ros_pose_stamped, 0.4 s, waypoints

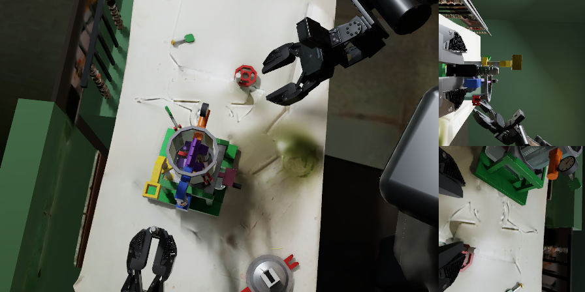R 315 -274 108, 69 31 -65, 35 -93 -7, 61. L 450 132 173, 4 -99 15, -100 -4 0, 17. Camera 304 198 1105, 8 -29 -96, -97 -26 0
right_pose: {position: {x: 0.3153, y: -0.2737, z: 0.1085}, orientation: {x: -0.896, y: -0.151, z: -0.404, w: 0.104}}
right_gripper: {position: 0.0615}
left_pose: {position: {x: 0.4501, y: 0.1316, z: 0.1730}, orientation: {x: 0.472, y: -0.453, z: 0.545, w: 0.525}}
left_gripper: {position: 0.0166}

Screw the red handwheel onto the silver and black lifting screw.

right_pose: {position: {x: 0.3307, y: -0.3080, z: 0.0740}, orientation: {x: -0.915, y: -0.085, z: -0.392, w: 0.053}}
right_gripper: {position: 0.0696}
left_pose: {position: {x: 0.4654, y: 0.1347, z: 0.1723}, orientation: {x: 0.478, y: -0.449, z: 0.547, w: 0.520}}
left_gripper: {position: 0.0031}
